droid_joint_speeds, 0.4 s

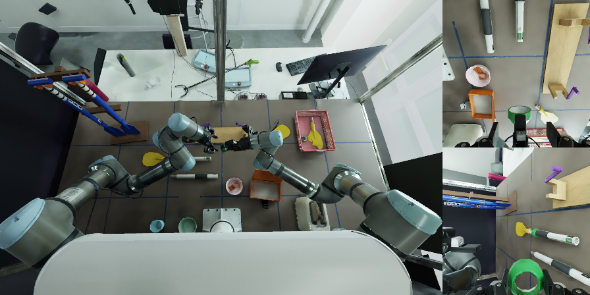R joints 45 -55 91 -17 132 103, 468 -23 321, 1 87 -50, -1 -50 -87, 50. L joints -50 -138 -107 -94 -137 -162, 469 23 381, -2 -49 -87, 100 -2 -1, 72. Camera 152 -4 1276, 32 0 -95, -2 -100 -1

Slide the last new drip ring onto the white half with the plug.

[0.00, 0.00, 0.00, 0.01, 0.00, 0.00, 0.88, 0.00, 0.00, 0.00, 0.00, 0.00, 0.00, 0.19]
